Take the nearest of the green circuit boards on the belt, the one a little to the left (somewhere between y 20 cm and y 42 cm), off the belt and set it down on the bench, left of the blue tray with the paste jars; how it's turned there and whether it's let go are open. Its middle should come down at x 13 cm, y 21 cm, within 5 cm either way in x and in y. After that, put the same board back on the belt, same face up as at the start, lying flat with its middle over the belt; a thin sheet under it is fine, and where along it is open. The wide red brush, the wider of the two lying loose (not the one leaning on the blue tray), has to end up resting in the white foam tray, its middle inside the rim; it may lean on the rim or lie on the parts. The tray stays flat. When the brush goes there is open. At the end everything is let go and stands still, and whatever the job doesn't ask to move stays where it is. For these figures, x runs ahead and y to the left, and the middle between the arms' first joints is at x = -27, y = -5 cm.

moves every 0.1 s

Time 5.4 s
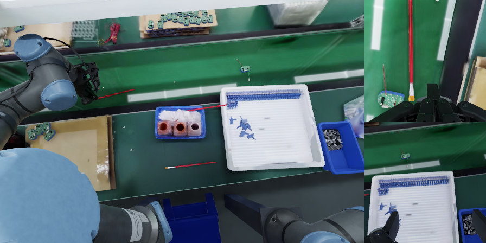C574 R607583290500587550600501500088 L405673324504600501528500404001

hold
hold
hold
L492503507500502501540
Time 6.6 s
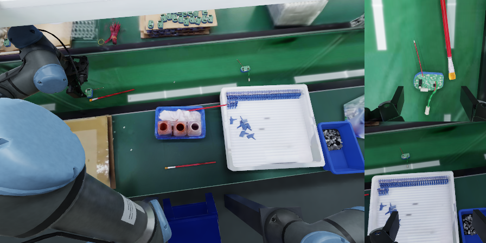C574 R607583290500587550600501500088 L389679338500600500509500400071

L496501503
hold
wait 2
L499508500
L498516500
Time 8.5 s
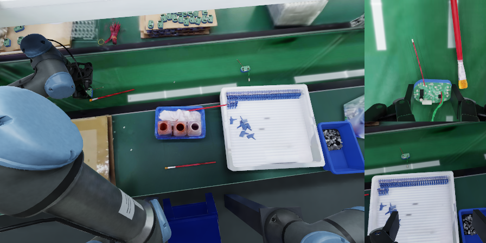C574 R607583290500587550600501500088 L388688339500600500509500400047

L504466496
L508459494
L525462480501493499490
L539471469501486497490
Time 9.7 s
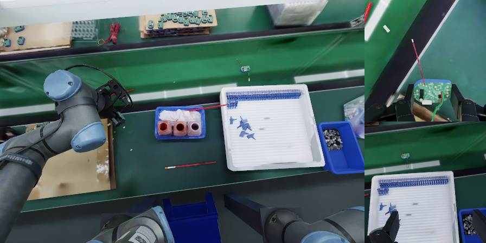C574 R607583290500587550600501500088 L432673303508599508564501423047

L549510461501482497490
L541519467501489498490
L524528481500496500490
L513531490
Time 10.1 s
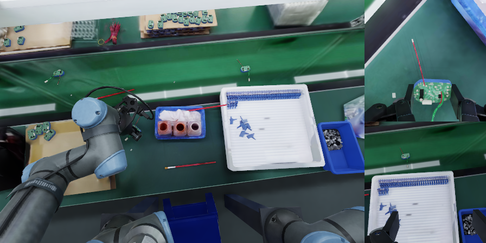C574 R607583290500587550600501500088 L448680290509599510577500436047

L503525499
L502519499
L501509500
L500506499
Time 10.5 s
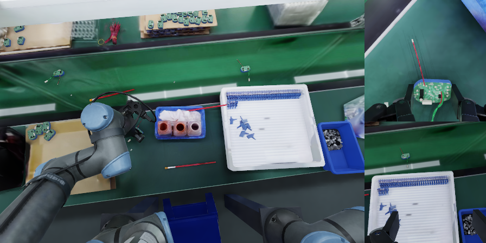C574 R607583290500587550600501500088 L449686290509599510577500436047

L500502500
L500502500
hold
hold
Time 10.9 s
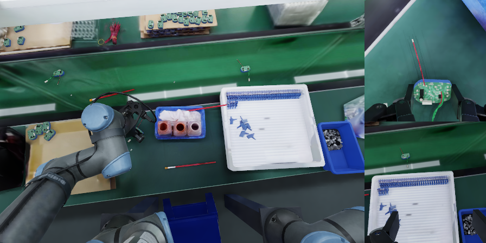C574 R607583290500587550600501500088 L449687290509599510577500436047

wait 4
L500491500
L499482501
L497476517
L494478532
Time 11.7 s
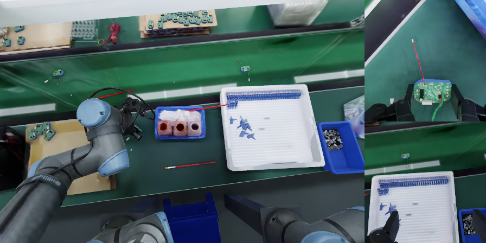C574 R607583290500587550600501500088 L448681293509599510577500436047

L492486551
L491493559
L497499569
L503500573
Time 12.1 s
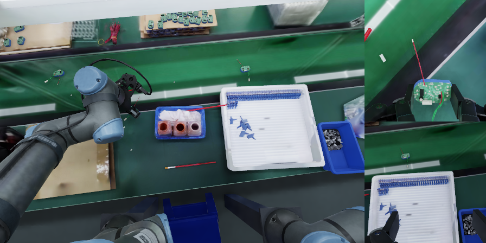C574 R607583290500587550600501500088 L445679311509599510577500436047

L516500572
L524500569
L529505558
L527510551
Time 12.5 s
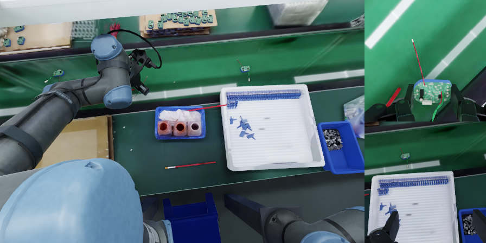C574 R607583290500587550600501500088 L453679339509599510577500436047

L518519532
L512524521
L504523507
L502517504
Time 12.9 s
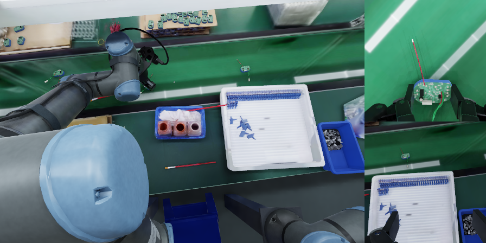C574 R607583290500587550600501500088 L457687346509599510577500436047

L500508501501500500524
L500504500500500500524
L500500500500500500524
L500500500500500500517
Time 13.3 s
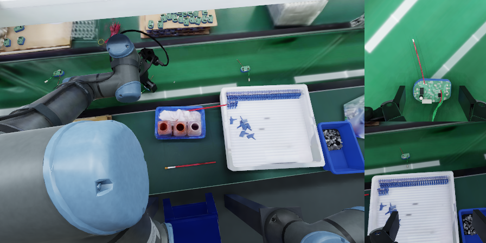C574 R607583290500587550600501500088 L457689346509599511577500436069

hold
hold
hold
hold
L500487499500502500500
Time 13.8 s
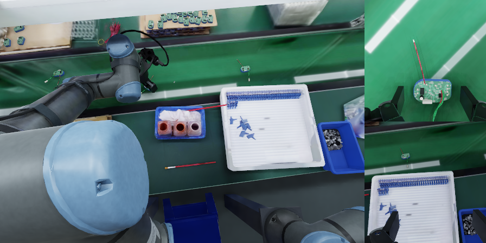C574 R607583290500587550600501500088 L457688346509599511577500436070

L500474499499503500500
L487460497499510502486
L473458495498516503486
L450468489498522504487
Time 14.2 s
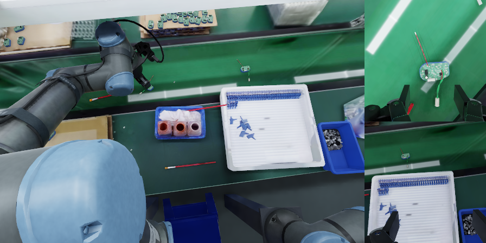C574 R607583290500587550600501500088 L453678344508599508569500428057

L439480486498523504500
L430490484498524505500
L432492484497524505500
L440491486497521504500
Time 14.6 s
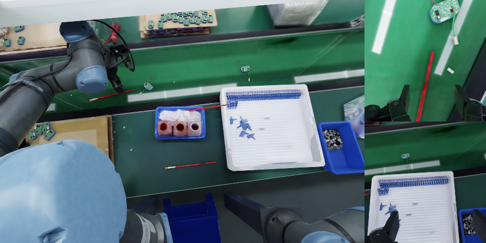C574 R607583290500587550600501500088 L428673338503600502542500409057

L448489488498518504500
L463488492499513503500
L472488494500510502500
L486492498500505501500
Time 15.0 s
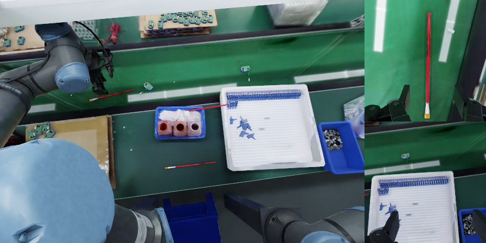C574 R607583290500587550600501500088 L415669335501600500527500404057

L494495499
hold
hold
hold
hold
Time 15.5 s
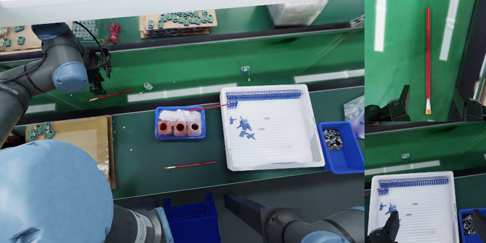C574 R607583290500587550600501500088 L414669335500600500526500403057

L492506499500500500468
L484514498500500500468
L483529498500499500469
L489539498500499500486
